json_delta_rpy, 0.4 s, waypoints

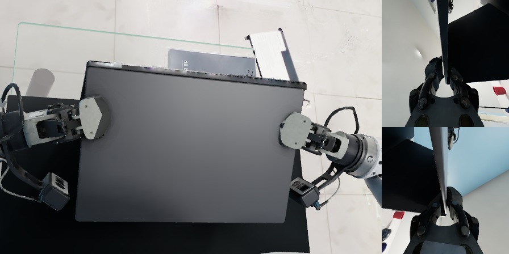R 343 -157 218, 25 96 10, -44 2 90, 5. L 351 149 220, 22 -97 11, 44 0 -90, 5. Camera 140 205 865, 28 -28 -92, -4 -96 28

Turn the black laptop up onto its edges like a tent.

{"right": {"position": {"x": 0.4, "y": -0.1, "z": 1.8}, "rotation": {"roll": 0.6, "pitch": -0.5, "yaw": 0.2}, "grip": 0.41}, "left": {"position": {"x": 0.7, "y": 0.2, "z": 1.0}, "rotation": {"roll": -0.1, "pitch": -0.1, "yaw": 0.0}, "grip": 0.00}}
